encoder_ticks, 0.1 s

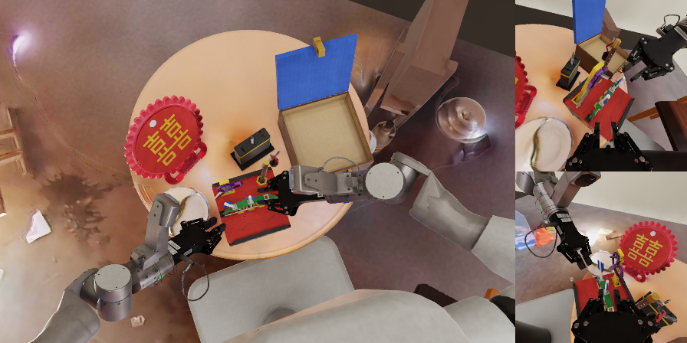R joints -11 44 -30 -105 12 5 34, 301 -46 234, 29 82 -49, 94 -33 0, 18. L joints -38 61 96 -105 -63 0 -9, 283 66 196, 24 -79 -56, -78 -50 37, 19. Camera 141 28 1176, 22 -8 -97, -35 -94 0
1925,2549,1707,850,2185,2101,2436,18,1615,2741,3140,855,1333,2042,1945,19

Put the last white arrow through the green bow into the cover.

1907,2572,1723,832,2199,2096,2439,18,1587,2720,3108,902,1334,2077,1895,20
